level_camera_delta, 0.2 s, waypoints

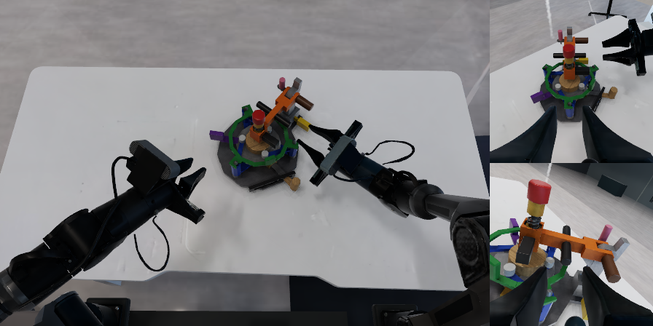R 125 711 368, -69 24 68, 61 -32 73, 31. L -98 596 246, 54 52 66, 78 0 -63, 23. Camera 852, -1 92 40, 100 1 0

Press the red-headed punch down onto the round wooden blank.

R490430430475525495500 L580500600481498517477
